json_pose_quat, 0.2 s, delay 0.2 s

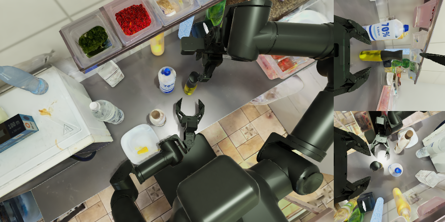R 425 -237 298, 8 15 -98, 89 -46 1, 79. L 368 -197 99, 80 -58 -17, -58 -81 0, 86. Camera 238 29 1006, 14 -8 -99, -51 -86 0
{"right": {"position": [0.425, -0.237, 0.298], "rotation": [0.043, -0.851, -0.518, -0.076], "gripper": 0.079}, "left": {"position": [0.368, -0.197, 0.099], "rotation": [0.198, 0.728, -0.234, 0.614], "gripper": 0.086}}

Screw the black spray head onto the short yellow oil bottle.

{"right": {"position": [0.424, -0.239, 0.296], "rotation": [0.042, -0.852, -0.517, -0.073]}, "left": {"position": [0.368, -0.196, 0.098], "rotation": [0.197, 0.728, -0.234, 0.613], "gripper": 0.085}}
